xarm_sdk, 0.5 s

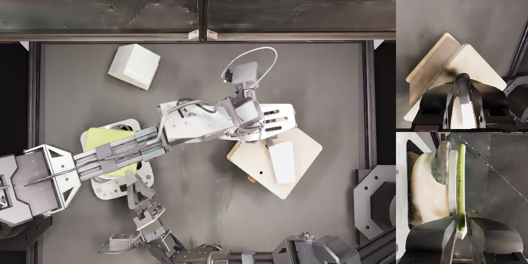R 83 160 98, 85 53 0, 0 1 100, 8. L 179 -140 131, -3 -42 -91, 14 -90 41, 11. Camera 148 0 814, 4 1 -100, 0 -100 -1
right.set_servo_cartesian([83.2, 160.5, 98.3, 90.0, 0.4, 122.0])
right.set_gripper_position(98)
left.set_servo_cartesian([179.3, -139.5, 130.7, 155.4, 5.3, 6.7])
left.set_gripper_position(148)

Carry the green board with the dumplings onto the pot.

right.set_servo_cartesian([80.7, 161.1, 97.2, 90.2, 0.2, 122.5])
right.set_gripper_position(0)
left.set_servo_cartesian([178.9, -138.9, 128.9, 155.7, 5.3, 6.6])
left.set_gripper_position(0)
